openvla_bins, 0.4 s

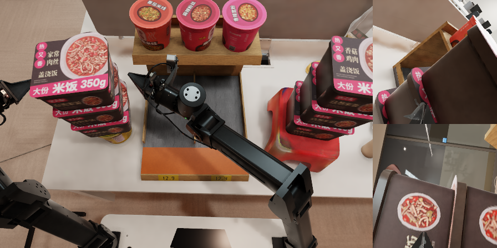R -145 -127 630, -86 -50 8, -5 24 97, 0. L -399 -108 613, 65 -58 50, 60 0 -80, 0. Camera 873, 0 -39 -92

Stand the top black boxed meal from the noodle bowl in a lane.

128 128 128 128 128 128 0 128 129 129 127 129 127 0
